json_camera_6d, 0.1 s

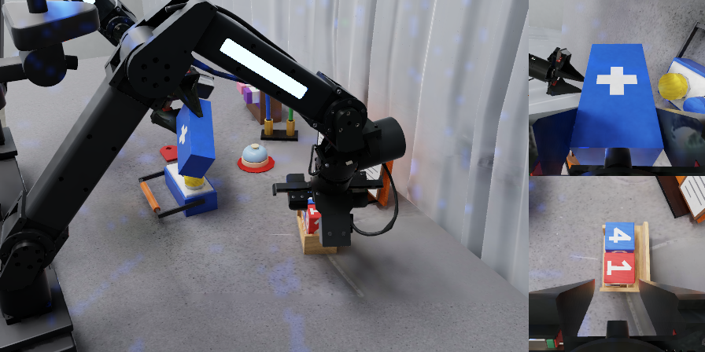R 95 49 887, -5 46 89, 100 -4 7, 50. L -139 -99 999, 54 80 -26, -45 54 71, 66. Camera 611, 0 -85 -53
{"right": {"position": [0.095, 0.049, 0.887], "rotation": [-0.067, -0.888, 0.454, 0.997, -0.038, 0.074], "gripper": 0.050}, "left": {"position": [-0.139, -0.099, 0.999], "rotation": [-0.708, 0.265, -0.655, -0.455, 0.539, 0.709], "gripper": 0.066}}

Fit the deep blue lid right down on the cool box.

{"right": {"position": [0.098, 0.052, 0.887], "rotation": [-0.066, -0.882, 0.466, 0.997, -0.041, 0.063], "gripper": 0.049}, "left": {"position": [-0.144, -0.098, 1.003], "rotation": [-0.608, 0.141, -0.781, -0.597, 0.567, 0.567], "gripper": 0.055}}
